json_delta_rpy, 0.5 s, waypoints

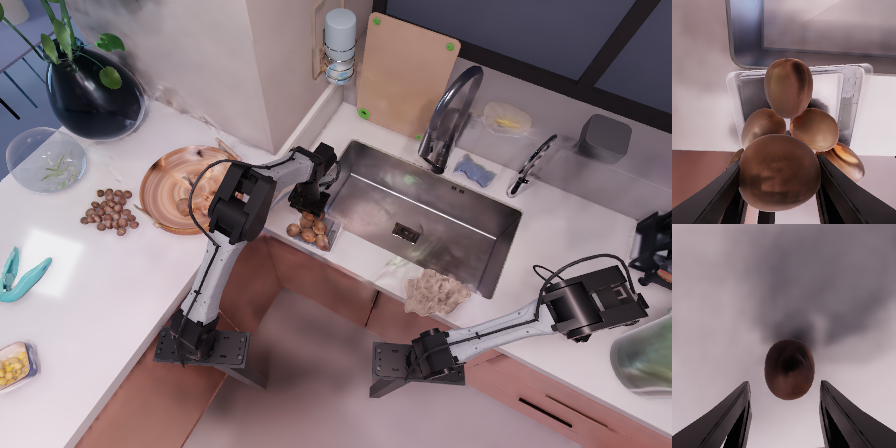R 148 -649 46, 11 2 -99, -62 -78 -9, 48. L 406 42 99, -1 0 -100, -35 -94 1, 46. Camera -141 -50 1094, 46 1 -89, 7 -100 2

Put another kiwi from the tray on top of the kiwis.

{"right": {"position": {"x": 5.1, "y": -4.1, "z": -17.5}, "rotation": {"roll": -1.1, "pitch": -0.2, "yaw": -0.1}, "grip": 0.48}, "left": {"position": {"x": 3.1, "y": -3.7, "z": -13.4}, "rotation": {"roll": -0.1, "pitch": -0.7, "yaw": -0.1}, "grip": 0.45}}
